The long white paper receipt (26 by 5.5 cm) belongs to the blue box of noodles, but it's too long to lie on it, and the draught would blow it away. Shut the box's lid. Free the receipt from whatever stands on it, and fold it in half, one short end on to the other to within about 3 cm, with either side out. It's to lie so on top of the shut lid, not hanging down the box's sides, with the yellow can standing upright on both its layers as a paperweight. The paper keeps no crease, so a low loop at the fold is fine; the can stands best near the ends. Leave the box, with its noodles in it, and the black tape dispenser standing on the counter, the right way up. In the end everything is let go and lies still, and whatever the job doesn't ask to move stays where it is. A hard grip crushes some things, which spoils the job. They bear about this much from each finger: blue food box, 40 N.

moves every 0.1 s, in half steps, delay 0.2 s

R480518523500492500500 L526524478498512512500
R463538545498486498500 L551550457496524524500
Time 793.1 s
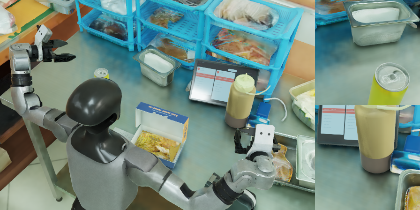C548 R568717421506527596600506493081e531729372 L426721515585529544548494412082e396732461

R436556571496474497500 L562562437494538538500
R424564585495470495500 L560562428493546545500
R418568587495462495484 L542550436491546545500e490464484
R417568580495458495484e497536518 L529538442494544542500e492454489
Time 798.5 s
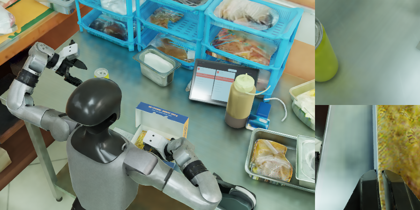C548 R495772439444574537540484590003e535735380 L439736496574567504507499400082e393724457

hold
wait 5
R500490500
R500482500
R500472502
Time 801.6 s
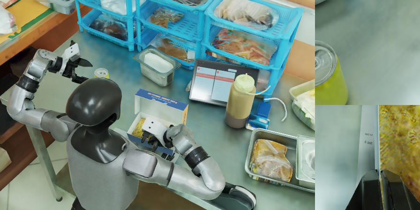C548 R494764449444573538539483590002e538734392 L447736500585550519520502402082e393730457

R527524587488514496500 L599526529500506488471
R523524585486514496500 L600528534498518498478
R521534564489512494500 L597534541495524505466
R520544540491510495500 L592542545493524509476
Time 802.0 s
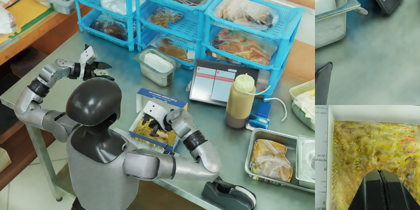C548 R495763466445572542543482588000e538737407 L465738504591535522523501403054e397735462

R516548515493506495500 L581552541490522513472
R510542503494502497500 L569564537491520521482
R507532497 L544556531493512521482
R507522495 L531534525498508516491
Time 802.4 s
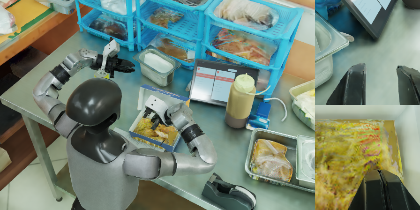C548 R497769474447574542547484587000e536739414 L483740511594535506507501400014e410732475

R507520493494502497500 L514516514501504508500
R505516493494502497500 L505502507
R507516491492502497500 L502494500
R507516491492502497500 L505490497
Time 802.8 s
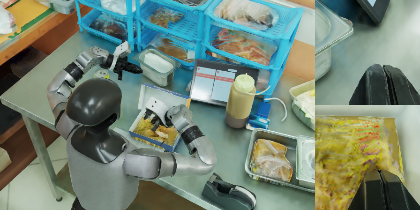C548 R497770475447573543546483587000e535740414 L487747515590543501503497400000e418734480

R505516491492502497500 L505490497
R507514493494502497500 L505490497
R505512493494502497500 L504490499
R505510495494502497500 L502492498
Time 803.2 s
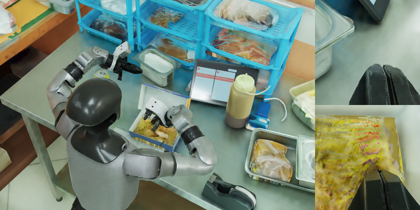C548 R497771475447573543546483587000e535740414 L487747515590543501502497400000e418734480

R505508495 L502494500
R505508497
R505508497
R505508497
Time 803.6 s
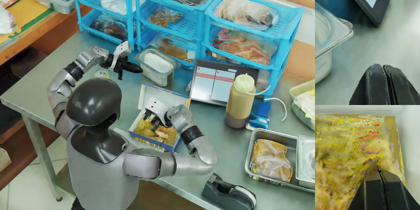C548 R497771475448574543546482587000e535740414 L488746515591542501502499400000e419734480

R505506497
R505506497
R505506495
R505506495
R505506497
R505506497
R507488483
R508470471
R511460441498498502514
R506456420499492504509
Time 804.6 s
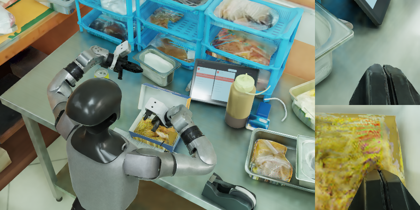C548 R499770473450575543548482586000e536739411 L488746515591542501502499400000e419733480

R498460407503484505516
R493462412507482505510
R490468432510482503511
R487470453512482504506
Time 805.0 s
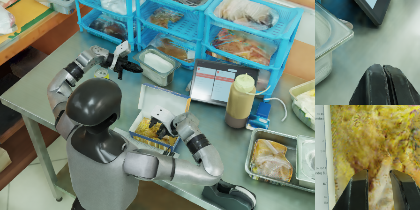C548 R503767458450578538547487587016e539735401 L488746515591542501502499400000e419733480

R485474481512486504500
R486480496510490503500
R489484504508494503500
R491486503508496503500
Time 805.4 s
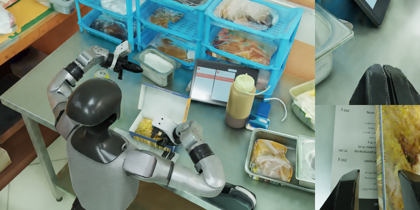C548 R503765450447577536542486590024e539732391 L488746515591542501502499400000e419733480

R491486503508496503500
R491486503506496503500
R493490503
R498494502
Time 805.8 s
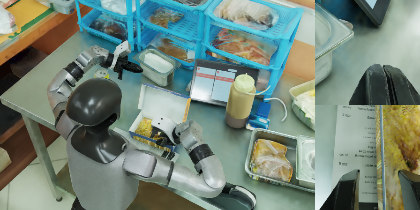C548 R502764450446576537541485590024e538732390 L488746515591542501502499400000e419733480

hold
hold
hold
hold
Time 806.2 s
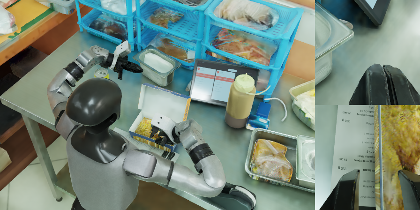C548 R502763450445575537540484590024e539732391 L488746515591542501502499400000e419733480

R492514511
R483528520
R476544525500500498492
R479550521498500498492
R483540516499502496492
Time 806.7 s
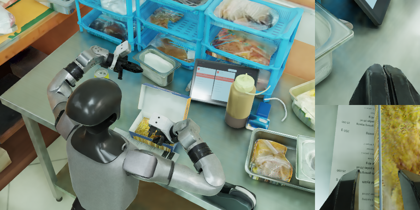C548 R499765452444574537539484591022e539734393 L488746515591542501502499400000e419733480

R490530513
R495518505
R496510501
R500504500500498498487
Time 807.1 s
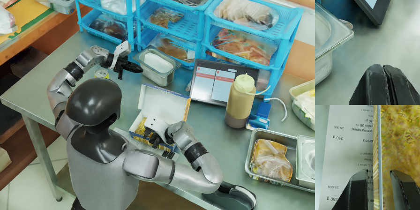C548 R496771455444574537540485590013e538739397 L488746515591542501502499400000e419733480

R500504500500498500487
hold
hold
hold
